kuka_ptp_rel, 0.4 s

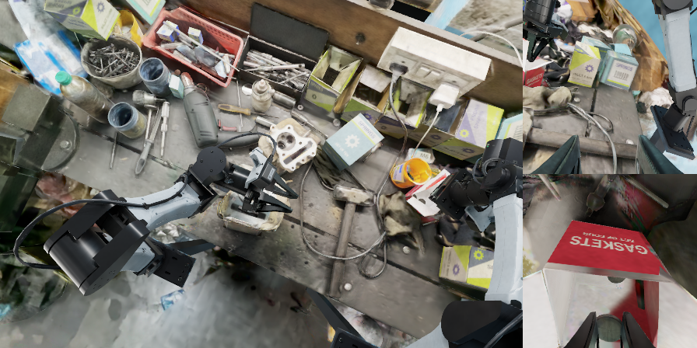R joints 2 128 115 -75 -4 109, 443 -286 90, 3 6 -100, -95 30 -1, 16. L joints -20 95 31 64 69 -21, 264 48 190, 2 -100 0, -93 -2 36, 34. Camera 184 74 844, 17 8 -98, 42 -91 0

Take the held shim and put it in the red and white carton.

R: PTP_REL {A1 0.01, A2 -0.07, A3 -0.96, A4 1.04, A5 0.01, A6 0.22}
R: GRIP(0.0)
L: GRIP(35.6)
